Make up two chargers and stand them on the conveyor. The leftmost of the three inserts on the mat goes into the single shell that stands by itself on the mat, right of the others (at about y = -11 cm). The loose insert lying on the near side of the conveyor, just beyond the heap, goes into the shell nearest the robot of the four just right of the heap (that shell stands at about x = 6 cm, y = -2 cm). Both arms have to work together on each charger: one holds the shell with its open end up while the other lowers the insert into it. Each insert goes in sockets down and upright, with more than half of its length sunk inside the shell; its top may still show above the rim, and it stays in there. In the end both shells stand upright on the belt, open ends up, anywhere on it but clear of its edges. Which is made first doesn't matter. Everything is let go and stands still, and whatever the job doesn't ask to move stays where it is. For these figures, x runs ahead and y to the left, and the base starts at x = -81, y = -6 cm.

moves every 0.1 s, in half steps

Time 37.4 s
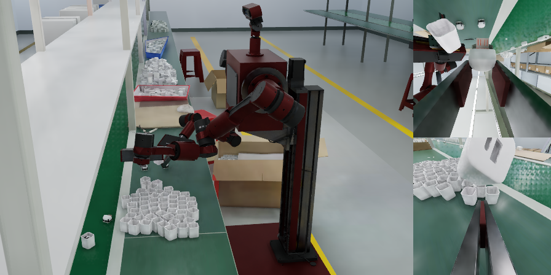C520 R450698705457547423413501549000e529704810 L433674689488526596401499488026e500662670 E500517

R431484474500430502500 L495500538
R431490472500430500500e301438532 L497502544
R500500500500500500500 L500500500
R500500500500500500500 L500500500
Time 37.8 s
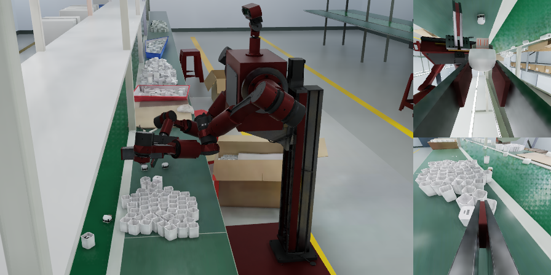C520 R442697700481547414402500522000e500698818 L433674693488526596401499487026e502661673 E500517

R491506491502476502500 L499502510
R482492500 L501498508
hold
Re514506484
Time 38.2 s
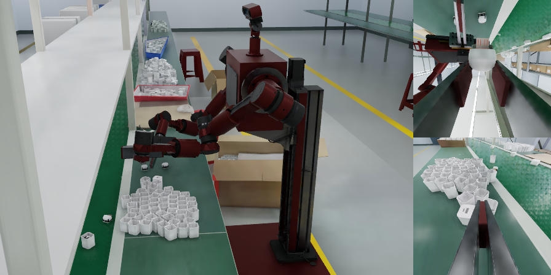C520 R440697700485547413401499516000e496697819 L433674695489525596401499488026e502660673 E500517

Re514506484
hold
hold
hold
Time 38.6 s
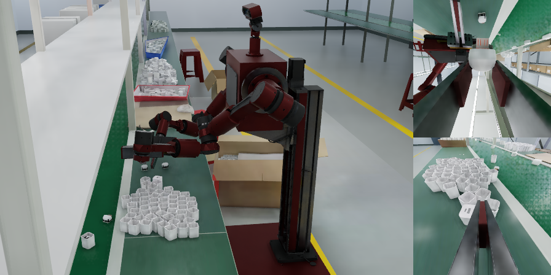C520 R441697700486547413401500516000e497697817 L433674695489525596401499488026e502660673 E500517

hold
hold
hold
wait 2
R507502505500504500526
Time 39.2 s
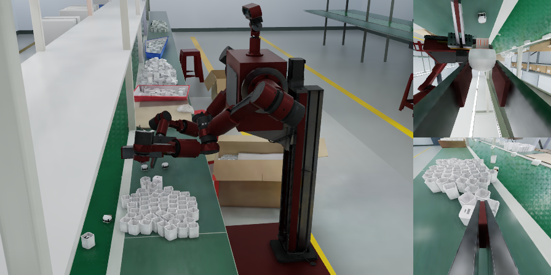C520 R441697700485547413401500517009e499698817 L433674695488525596401499488026e502660673 E500517

R515504506498506500526
R531510510498514500530
R542516515500520500522
R537520513500516500500
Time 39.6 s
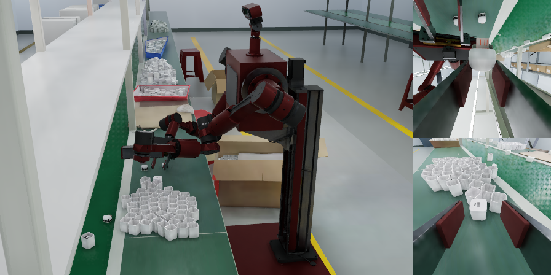C520 R448699702476546415404500527048e509701819 L433674695488525596401499488026e502660673 E500517

R527522507500514500500
R514516502500508500500
R504512499
R500506498
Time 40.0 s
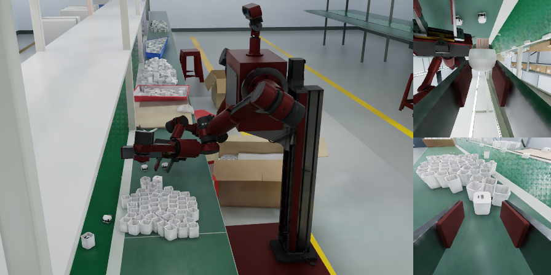C520 R450703703472546416405500532048e516703820 L433674695488525596401499488026e502660673 E500517

hold
hold
hold
R497504494
R496512487
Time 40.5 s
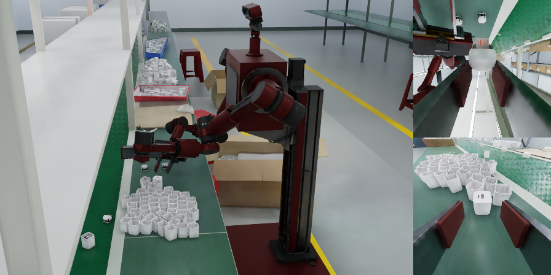C520 R450704702472546416405500532048e516703819 L433674695488525596401499488026e502660673 E500517

R493524477
R490532469
R490530467
R490524469
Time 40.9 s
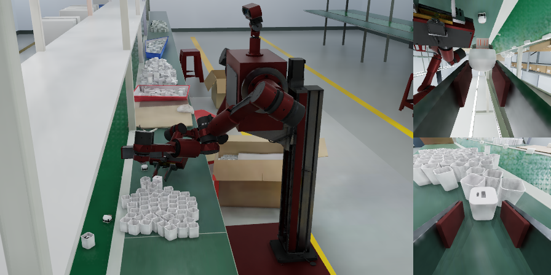C520 R448710696472546416405501532048e516703815 L433674695488525596401499488026e502660673 E500517

R494514479
R497508490
R499504496500498500460
R500500498500498500460
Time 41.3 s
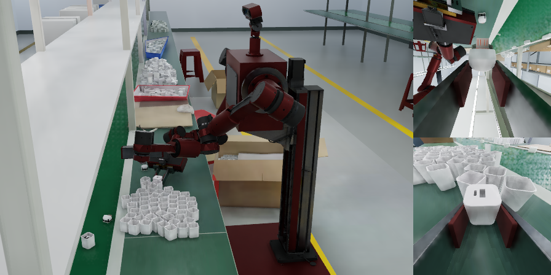C520 R447712694472546416405500532034e515703813 L433674695488525596401499488026e502660673 E500517

R500498500500500500467
R500498500500500500467
R500500500500500500467
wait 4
R500490504 L500500484
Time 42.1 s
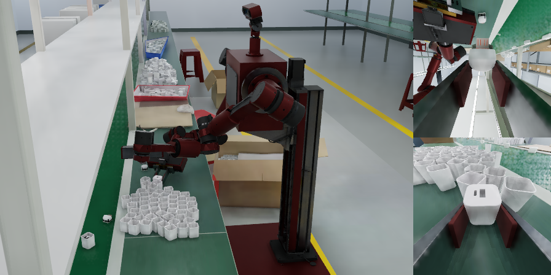C520 R447712694472546416405500531034e515703813 L433674695488525596401499488026e501661673 E500517

R501480506 L502500470
R504468513502506496490 L504500438
R504460519507510495490 L505498412
R502464520515520490490 L503500394
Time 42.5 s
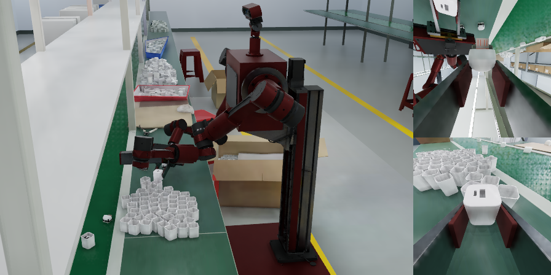C520 R448705697469551420407502538034e515702810 L434674680488525596401499488026e497664664 E500517

R501474524524532483490 L504498388
R499482522531542480490 L503498408
R499488522535548476490 L502498430
R500488518533548474490 L501500460
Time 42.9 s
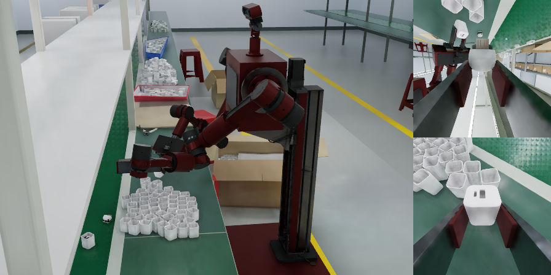C520 R448703703458575448426505567034e514699789 L434674662488526596401499488026e491666652 E500517

R500488518532548472490 L500500484
R500490520528548467490 L501498494
R502492518522548464490
R504494517519548462490
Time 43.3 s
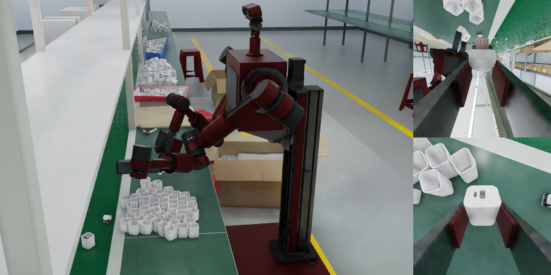C520 R448703708467592480457504590034e507689767 L434674661488526596401499488026e491666651 E500517

R504496519515548460490
R502498518511548457490 Le505508495
R502498518509548457490 Le505508493
R502498518503548456490
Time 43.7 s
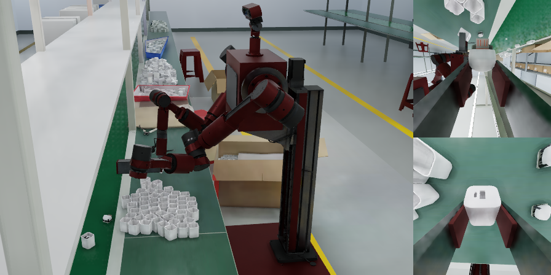C520 R448703712496600495496505600034e499678755 L435674661489526596401499488026e491667650 E500517

R502500518497548457490
R502504518493548457490
R502506518489548456490
R502508516489546460490
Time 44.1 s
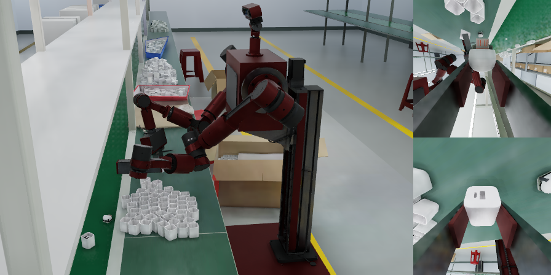C520 R449704716523597487531505595034e493672753 L435674661489526596401499488026e491667650 E500517

R502510516490542463490
R501518512491530473490
R499528508494520483490
R502530502497510492490
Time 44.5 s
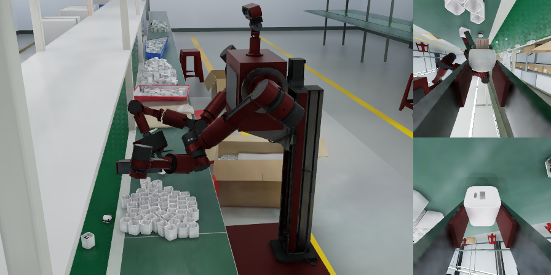C520 R449709719538589474554501584034e491672755 L435674661489526596401499488026e491667650 E500517

R500528500
R500516500
R500508502
hold
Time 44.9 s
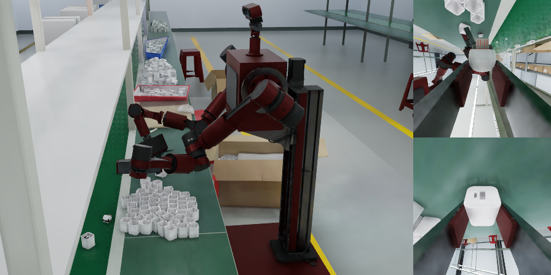C520 R449712719539588473555501584034e491673756 L435674661489526596401499488026e491667650 E500517

hold
hold
hold
R500500500500500500520
R500498500500500500520
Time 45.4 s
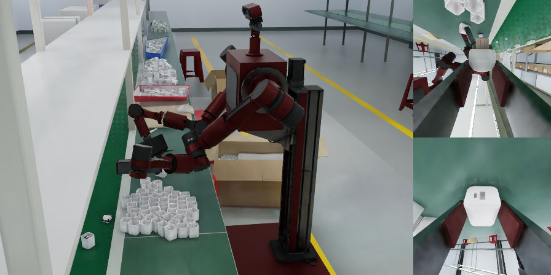C520 R449712719538588473555502584048e491673756 L435674661489526596401499488026e491667650 E500517

R496488503500500500511
R489476507
R485464508500490504500
R482456512497482510500
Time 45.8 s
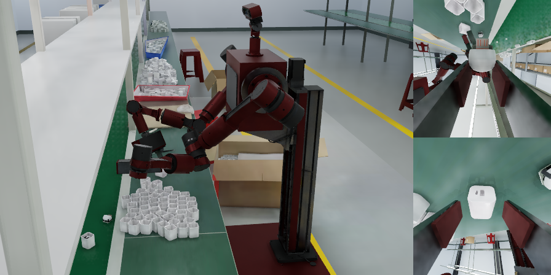C520 R447707721538589475551503586054e489672757 L435674661489526596401499488026e491667650 E500517

R489468507494462519500
R498482502490444529500
R502490498490434531500
R504494497492430533500
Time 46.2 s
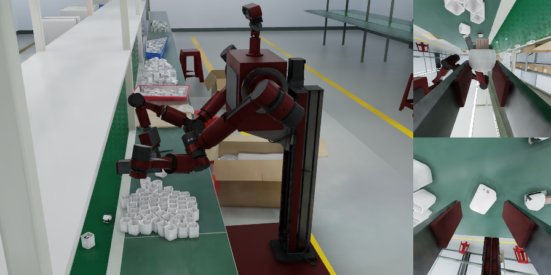C520 R445703721529594481513515598054e487673759 L435674661489526596401499488026e491667650 E500517

R506496497494428532500
R506496499496426530500
R504496498501426528500
R504496497503426525500
